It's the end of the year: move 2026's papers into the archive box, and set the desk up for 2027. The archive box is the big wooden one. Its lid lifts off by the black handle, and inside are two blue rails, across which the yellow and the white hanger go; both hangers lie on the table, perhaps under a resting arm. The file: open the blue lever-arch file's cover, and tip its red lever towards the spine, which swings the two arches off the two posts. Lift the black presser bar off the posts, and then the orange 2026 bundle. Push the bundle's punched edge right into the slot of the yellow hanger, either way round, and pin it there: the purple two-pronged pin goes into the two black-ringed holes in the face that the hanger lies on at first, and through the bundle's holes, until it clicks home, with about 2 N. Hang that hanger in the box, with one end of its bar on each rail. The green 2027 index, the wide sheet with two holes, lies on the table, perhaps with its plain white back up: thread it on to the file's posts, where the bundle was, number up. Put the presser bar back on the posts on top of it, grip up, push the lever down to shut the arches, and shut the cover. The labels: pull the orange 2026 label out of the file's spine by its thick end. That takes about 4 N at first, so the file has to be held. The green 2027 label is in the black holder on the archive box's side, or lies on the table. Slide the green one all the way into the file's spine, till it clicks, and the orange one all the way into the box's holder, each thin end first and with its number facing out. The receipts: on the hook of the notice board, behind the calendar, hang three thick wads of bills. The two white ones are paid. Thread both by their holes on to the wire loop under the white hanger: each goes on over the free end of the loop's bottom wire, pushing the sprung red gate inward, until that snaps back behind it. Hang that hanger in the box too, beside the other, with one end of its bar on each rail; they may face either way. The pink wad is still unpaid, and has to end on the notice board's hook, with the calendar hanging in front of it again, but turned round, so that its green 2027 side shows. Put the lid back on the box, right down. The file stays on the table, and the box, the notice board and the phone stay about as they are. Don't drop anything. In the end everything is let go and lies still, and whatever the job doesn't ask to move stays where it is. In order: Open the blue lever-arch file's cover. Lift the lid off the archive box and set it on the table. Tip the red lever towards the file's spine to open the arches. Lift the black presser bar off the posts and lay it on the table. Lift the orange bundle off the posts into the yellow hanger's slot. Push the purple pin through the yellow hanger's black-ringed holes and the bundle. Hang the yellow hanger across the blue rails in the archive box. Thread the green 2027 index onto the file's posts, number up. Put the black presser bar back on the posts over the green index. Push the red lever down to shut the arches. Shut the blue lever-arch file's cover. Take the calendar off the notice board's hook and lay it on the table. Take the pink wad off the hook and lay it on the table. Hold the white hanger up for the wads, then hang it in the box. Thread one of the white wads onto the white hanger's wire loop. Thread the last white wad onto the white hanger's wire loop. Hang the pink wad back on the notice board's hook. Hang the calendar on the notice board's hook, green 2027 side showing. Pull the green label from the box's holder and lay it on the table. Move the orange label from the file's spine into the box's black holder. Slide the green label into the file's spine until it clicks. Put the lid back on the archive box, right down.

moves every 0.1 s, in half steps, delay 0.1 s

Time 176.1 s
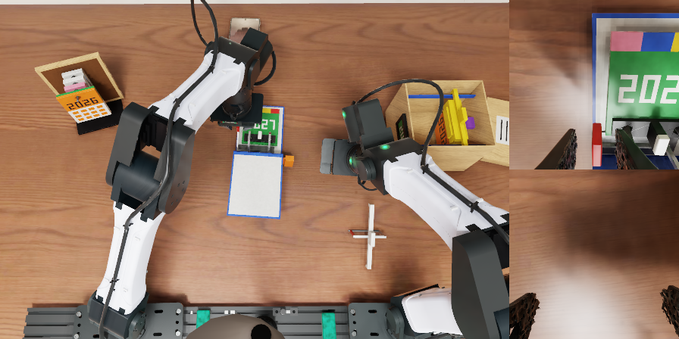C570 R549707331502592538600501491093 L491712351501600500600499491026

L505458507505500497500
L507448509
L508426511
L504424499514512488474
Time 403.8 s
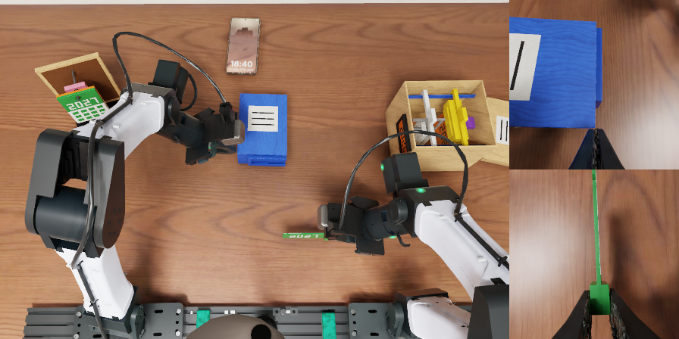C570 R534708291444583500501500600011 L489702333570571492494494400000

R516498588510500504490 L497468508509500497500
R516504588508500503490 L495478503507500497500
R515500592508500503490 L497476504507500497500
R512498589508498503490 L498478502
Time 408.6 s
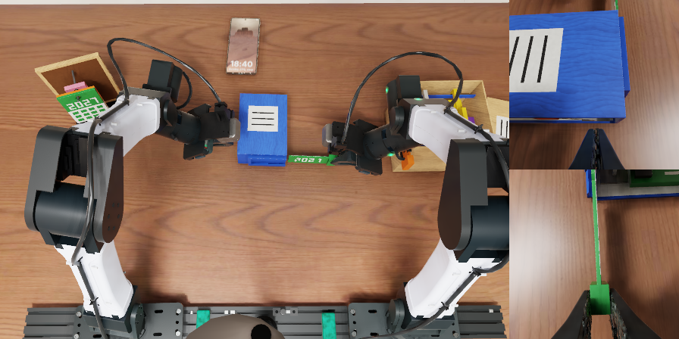C570 R539712331443582505505498600012 L488706338572570499494506400000

R494510497497500495490 L511536469485500504500
R496508499 L507534471485500504500
R500506500 L507534471485502504500
R502504500 L507534471487502504500
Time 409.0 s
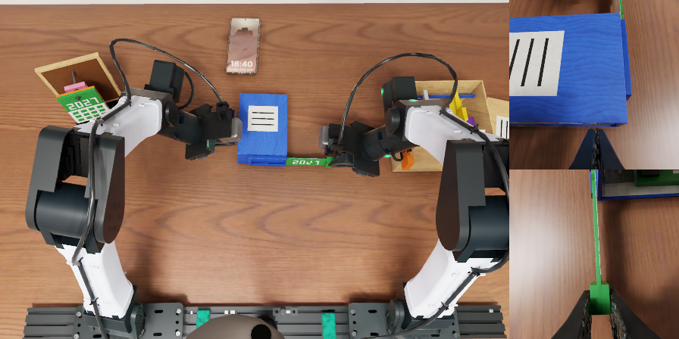C570 R538713330444583503505499600012 L488706338572570500494505400000

R502504502 L507534471487502504500
R502504502 L504530474488500502500
L502520486494500501500
L501508496
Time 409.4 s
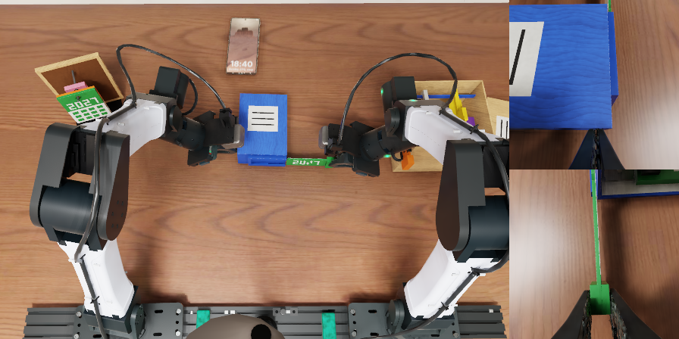C570 R538713330445583503505499600012 L489710335571570495493500400000

hold
hold
hold
hold
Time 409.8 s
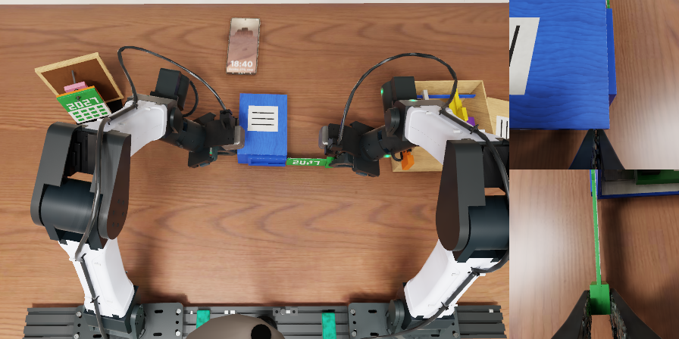C570 R538713330445583503505499600012 L489711334571570495494499400000

R500504502
R498504502
R500504502
hold
hold
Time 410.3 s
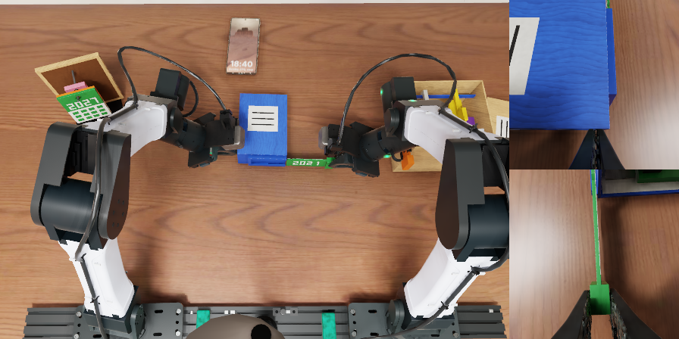C570 R538714330445583503505500600012 L489711334571570495494500400000

hold
R502498511501500506490
R507494519501500508490
R509492522502500512490
R502492511503500509490
R497494493501500504490
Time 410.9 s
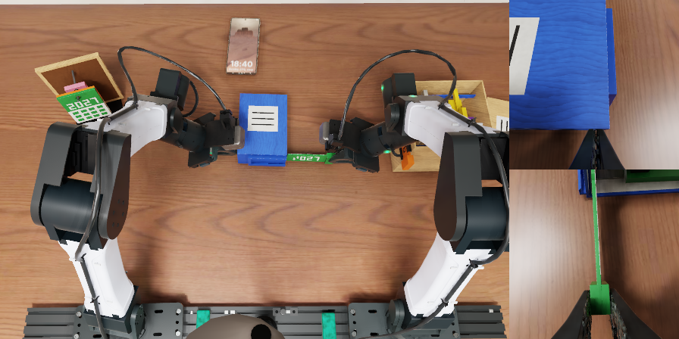C570 R539714333443582504505499600012 L489711334571570495494500400000

R492496485500498500490
R494498477
R494498477498500498490
R493494483
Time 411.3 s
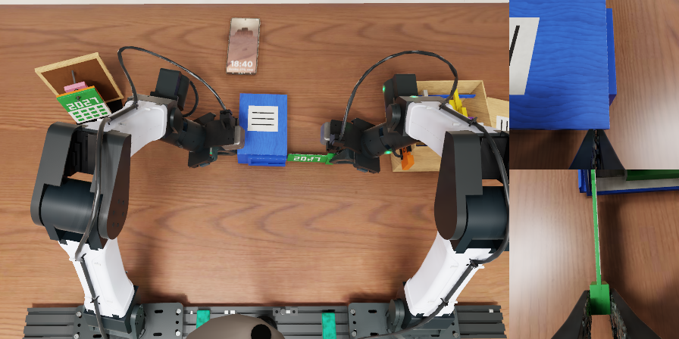C570 R539715332443582503506500600012 L489711334571570495494500400000

R494490489
R495488491
R497486491
R498486489
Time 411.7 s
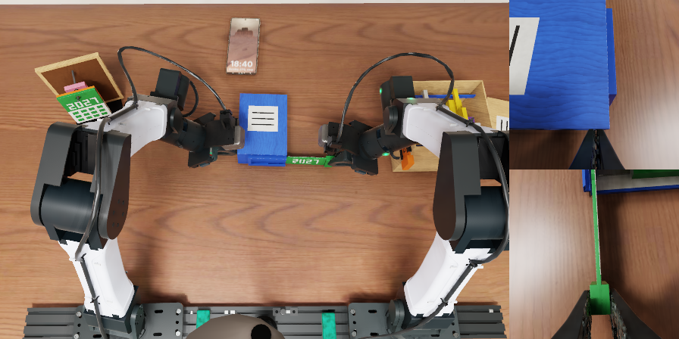C570 R538716332444583502506501600012 L489711334571570495494500400000

R498486489
R497488493
R499494496
R499500496
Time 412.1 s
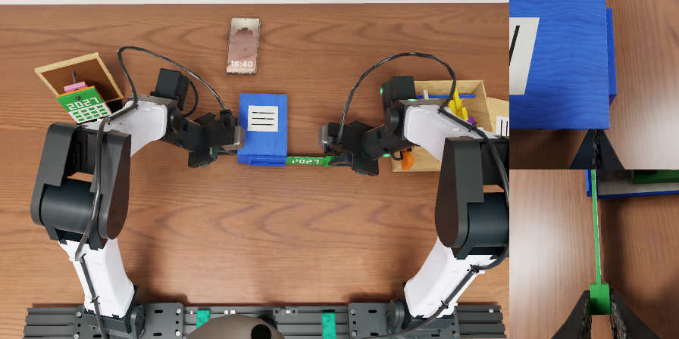C570 R538714331444583504506499600012 L489711334571570495494500400000

hold
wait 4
R498498502
R494498501
R488500500
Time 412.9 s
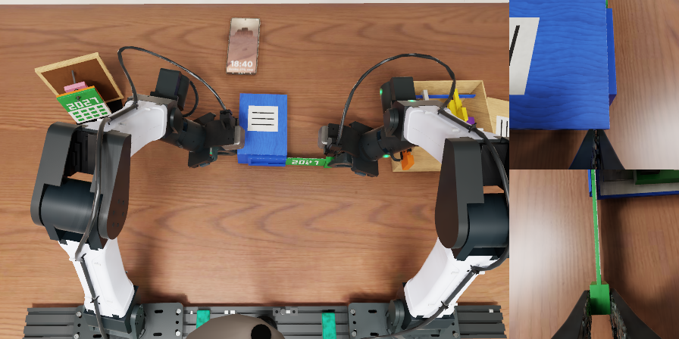C570 R538714330444583503506500600012 L489711334571570495494500400000

R490500500
R492500501
hold
hold
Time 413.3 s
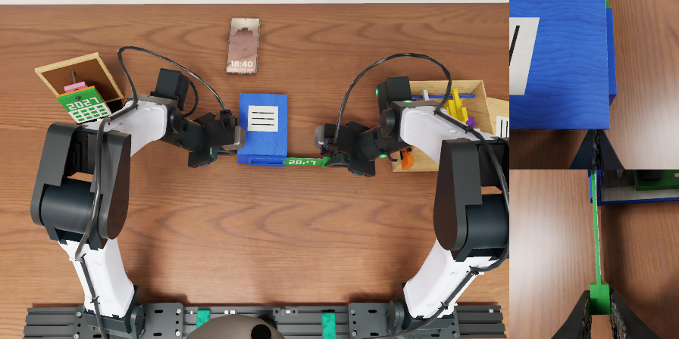C570 R536714330444583503505500600012 L489711334571570495494500400000

hold
hold
R480500501
R459500501
R445500499
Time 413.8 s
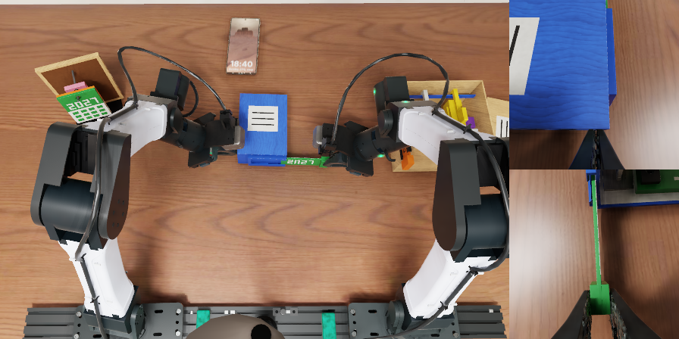C570 R534714331444583504505499600012 L489711334571570495494500400000

R445500499
R466502498496504499490
R469502501
R471500503
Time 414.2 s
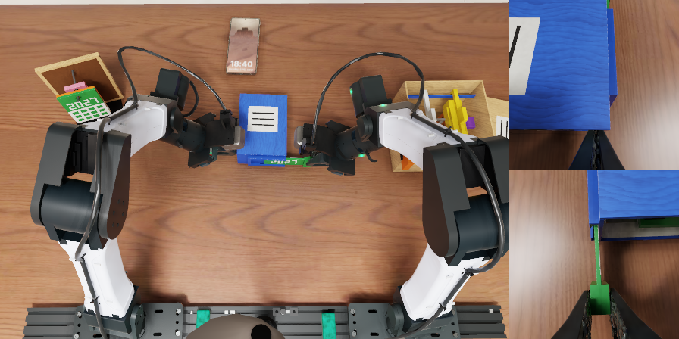C570 R526714331444583504504498600012 L489711334571570495494500400000

R468500507
R474500508
R478500509
R478500509
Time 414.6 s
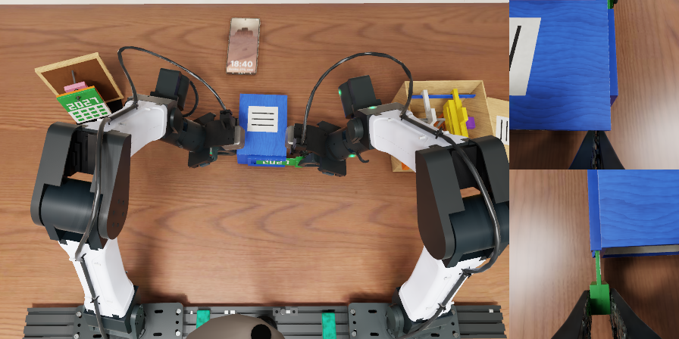C570 R522714331444583504505499600012 L489711334571570495494500400000

R481500507
R481502507
R479502507
R477502506
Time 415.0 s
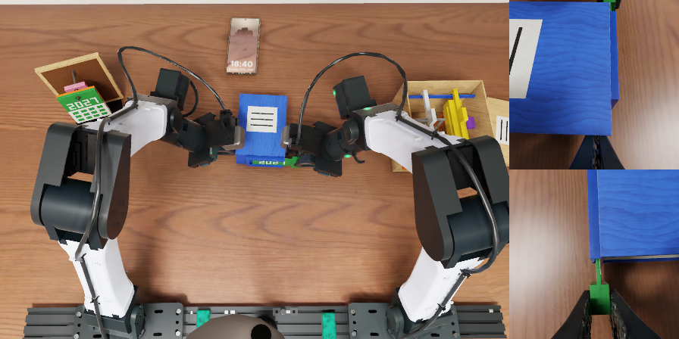C570 R520714331445583504506500600012 L489711334571570495494500400000

R479502505
R485502506
R491502505
R493502505
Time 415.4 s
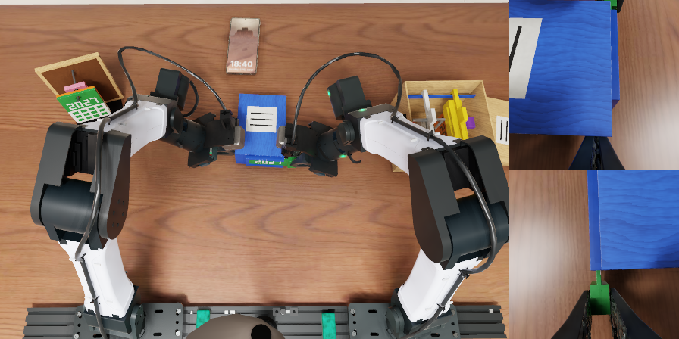C570 R518714331445583504506499600012 L489711334570571495494500400000

R493502505
R493502505
R493502505
R495502505
R495502505
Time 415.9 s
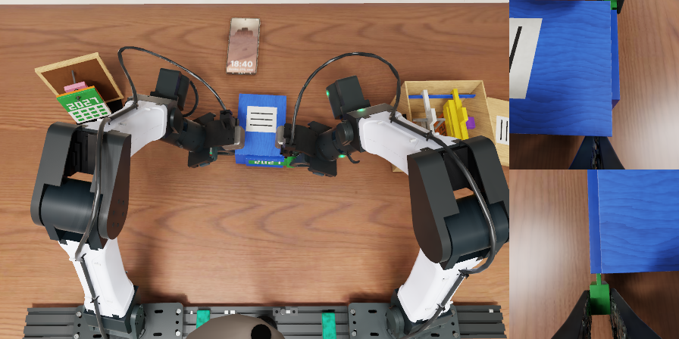C570 R517714331445583504506499600012 L489711334571571495494500400000

R497502504
hold
hold
R497502504500500502517 L492480509504500499500
R498502502500500502517 L485464518509500497500
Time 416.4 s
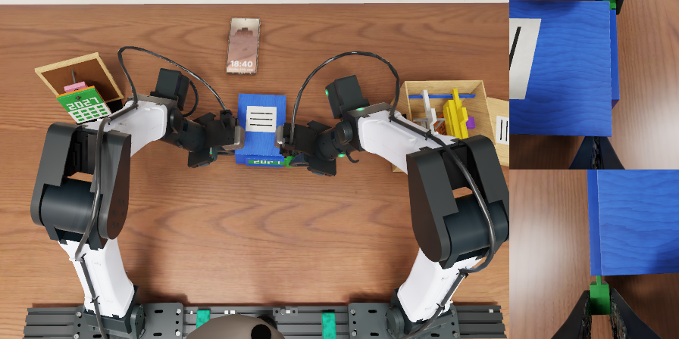C570 R517714331445583504506499600013 L489711334571571495494500400000

R500500502500500502514 L482452525513500496500
L480448535519500497500
L474454534516498499500
R504502499 L471464528512498502500
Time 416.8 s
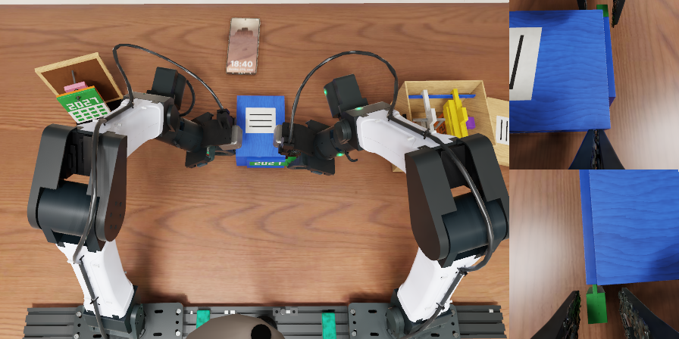C570 R516714332444583504505499600028 L488708333572569494493499400000

R504502499 L468474521510498504500
R504502499 L470478523512498504500
R504502499 L470478523512498504500
R504502499 L470478521510498504500
